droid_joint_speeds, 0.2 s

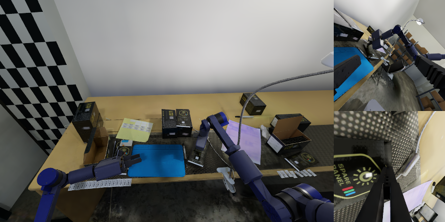R joints -34 95 71 -57 -9 75 -48, 740 -217 39, 42 -17 -89, 82 -34 45, 0. L joints 56 106 -95 -91 -68 77 29, 506 123 205, 34 -94 0, -67 -24 70, 82. Base. Camera 170 0 744, 77 0 -64, 1 -100 1

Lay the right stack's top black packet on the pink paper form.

[-0.12, -0.01, -0.07, -0.25, -0.01, 0.14, 0.04, 1.00, 0.00, 0.00, 0.00, 0.00, 0.00, 0.00, 0.00, 0.00, 0.000, 0.000, 0.00]
